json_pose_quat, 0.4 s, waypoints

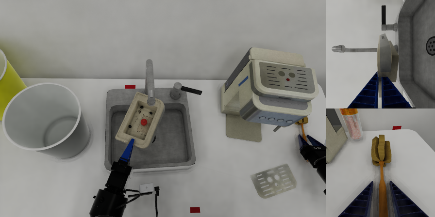R 395 -473 19, 89 -5 -45, -6 -100 0, 36. L 349 221 152, 93 -37 0, 0 1 -100, 8. Camera 158 192 827, 41 -10 -91, -4 -100 9
{"right": {"position": [0.395, -0.473, 0.019], "rotation": [0.016, 0.852, -0.027, 0.523], "gripper": 0.036}, "left": {"position": [0.349, 0.221, 0.152], "rotation": [0.396, -0.395, 0.588, -0.584], "gripper": 0.008}}

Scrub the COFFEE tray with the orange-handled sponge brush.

{"right": {"position": [0.397, -0.474, 0.010], "rotation": [0.018, 0.853, -0.025, 0.521]}, "left": {"position": [0.349, 0.221, 0.151], "gripper": 0.000}}
